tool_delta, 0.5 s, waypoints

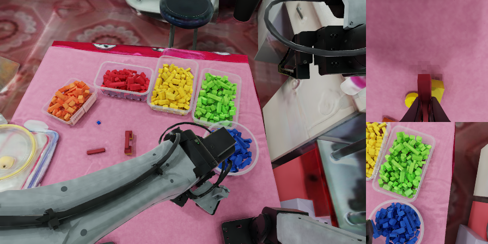R 256 247 253, -6 88 48, 99 0 13, 98. L 36 516 80, 0 100 1, -49 1 -87, 9. Camera 560, 8 89 45, 100 -9 0

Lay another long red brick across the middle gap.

R500500500500500500500 L459498442505502436494
